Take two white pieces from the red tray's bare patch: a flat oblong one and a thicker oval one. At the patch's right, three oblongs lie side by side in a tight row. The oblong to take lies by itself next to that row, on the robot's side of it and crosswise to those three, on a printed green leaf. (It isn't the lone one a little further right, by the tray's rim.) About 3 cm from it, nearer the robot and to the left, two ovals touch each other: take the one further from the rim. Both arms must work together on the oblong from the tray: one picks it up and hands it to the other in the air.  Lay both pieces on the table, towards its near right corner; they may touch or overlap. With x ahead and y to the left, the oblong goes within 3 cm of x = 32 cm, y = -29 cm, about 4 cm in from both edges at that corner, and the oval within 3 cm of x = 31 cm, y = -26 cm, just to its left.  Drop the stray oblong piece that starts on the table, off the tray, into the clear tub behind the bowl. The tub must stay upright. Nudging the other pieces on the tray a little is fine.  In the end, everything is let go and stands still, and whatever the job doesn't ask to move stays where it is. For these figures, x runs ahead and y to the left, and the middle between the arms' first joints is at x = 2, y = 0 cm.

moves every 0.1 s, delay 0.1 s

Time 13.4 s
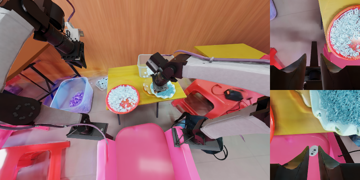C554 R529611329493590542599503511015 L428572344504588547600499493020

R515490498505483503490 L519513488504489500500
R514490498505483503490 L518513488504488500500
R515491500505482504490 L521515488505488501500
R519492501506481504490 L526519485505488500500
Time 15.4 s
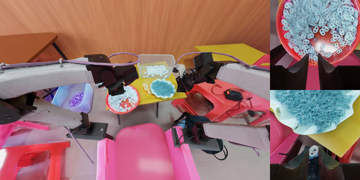C554 R565616334460584536570502571015 L471603321484582556597503523016

R507498514510479507490 L533521493509489498500
R501507513510482506490 L534519494509489496500
R497516509508486506490 L537516495509489495500
R496512504505490506490 L529508498508492495500
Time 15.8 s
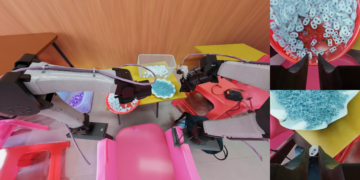C554 R571620337452582532559502581015 L480613317477578558595506530016

R494513502503493505490 L522512504507493495500
R493510506504495505490 L516514509506495495500
R493511506503497505490 L515518510505496496500
R493509503502498505490 L509518509504498499500
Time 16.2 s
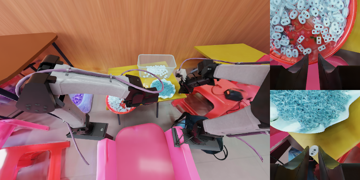C554 R572627338450581531554502584015 L487619316476577559593501536016

R493503503502498505490 L503513507503499501500
R494502503502498504490 L499511506
R495503504503499503490 L498511506501499502500
R495503503503499503490 L496512507
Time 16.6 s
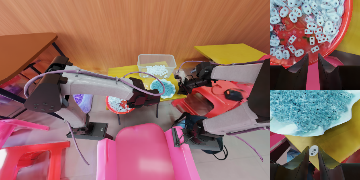C554 R572631339450581530553502585015 L489623317477577560593499537016

R495503502501499503490 L496512507
R496503502501499503490 L496511506
R497503503 L496511505
R497503504502500502490 L495511505500500502500
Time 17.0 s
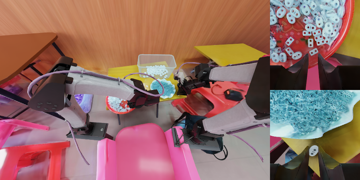C554 R572634340450581530553502585015 L490626318477577560592498538016

R497502503 L495509505
R496502500 L495507504
R496502498 L496505503
R496502497 L496505502
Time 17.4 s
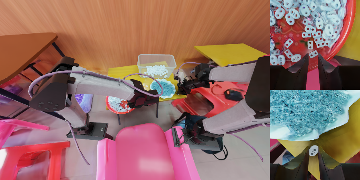C554 R572634341449580532553500585015 L489627319477577560592498538016

R496502497 L496505502
R496502497 L496505502
R496502498 L496504502
R496502498 L497504502
R496502497 L497503502
R496502497 L498503502
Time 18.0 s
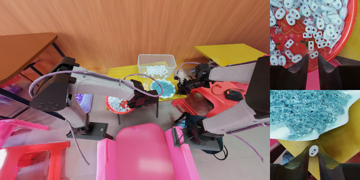C554 R572634341449580532553500585015 L489628319476577560592499538016

R496502497 L498502502
R496502497 L498502502
R496502497 L498502502
R496502497 L498502502
R496502497 L498502502
R496502497 L498502502
R496502497 L499501502
R496502497
R496502497
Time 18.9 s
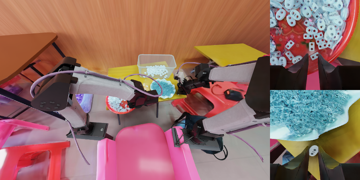C554 R572634341449580532553500585015 L489628319476577559592500538016

R496502497
R495501497 L499503502
R493501497 L498506504
R492501496 L496507504
R492501496 L496507504
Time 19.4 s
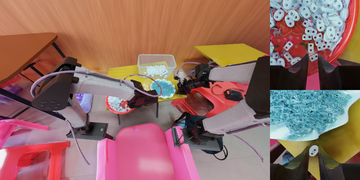C554 R572634341449580532554500584015 L489630320476577559592499538016

R491501496 L497507504
R490500495 L497507504
R490500495 L497505502
R490501494 L497502501
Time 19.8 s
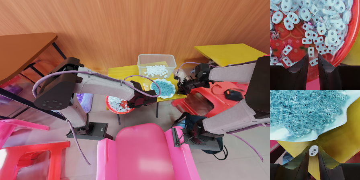C554 R572634342450580533554500584015 L488632321476577559592499538016

R490501494
R491501494
R491501494
R491500494
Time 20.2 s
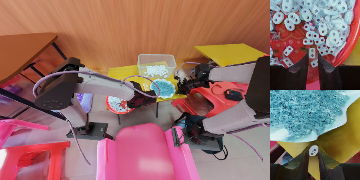C554 R572634342450580533555500584015 L487633321475577559592500538016

R491500494
R491500494
R491501494
R491500494499499501514 L499502500500500501500
R491500494499499501514 L499505500499500502500
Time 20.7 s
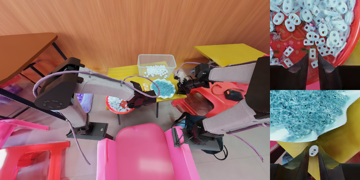C554 R572634342450580533555499584015 L487632321475576560592500538016

R491500494499499501511 L498508499498499503500
R492497498 L498510498498499503500
R494485506505499501500 L499507498
R495472515510499500500 L500506498
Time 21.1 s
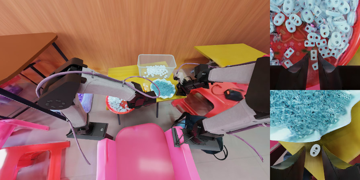C554 R572634341450580532554500584027 L487634321474576560592502538016

R495472515510499500500 L500506497
R495468514509499500500 L500506497498499501484
R495467512507499501500 L500506497498499501484
R496461510507499501500 L508494499499499496492
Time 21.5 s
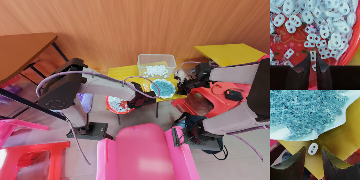C554 R572632341451580534554498584027 L487634322473575560592502538009

R497455510507499501500 L517482501500500491492
R498450510508499501500 L516471501500500491492
R499447510509499501500 L514461501500500492492
R496447508509497502500 L509458502502507492492
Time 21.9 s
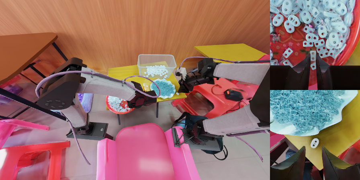C554 R572624341450580533554499584027 L487632322474576560592501538009

R493447508510496504500 L504462502505514493492
R487454508510494507494 L502467504507520494492
R481460507510491511494 L500474505508523497492
R475470504508490514500 L501478505509525499492
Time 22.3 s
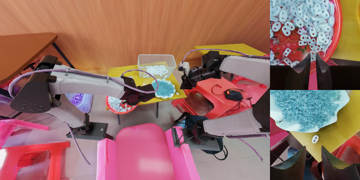C554 R571614340448579532552499585024 L490622324490574567596490526009

R472477502507489516500 L500480505509526500492
R470481500505489517500 L499482506510526500492
R468484499504489517500 L499483506510526501492
R468483499505489517500 L499485505509526502492
